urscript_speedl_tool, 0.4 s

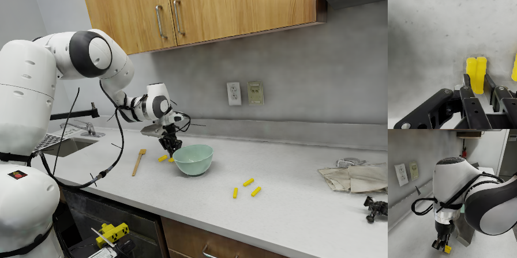R -162 451 1006, 4 100 5, -76 0 65, 22. Camera 473, -5 31 95, 99 15 0

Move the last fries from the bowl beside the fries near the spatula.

speedl(in_tool([0.001, -0.001, -0.001, 0.00, 0.00, 0.00]), a=5)
rq_move(254)
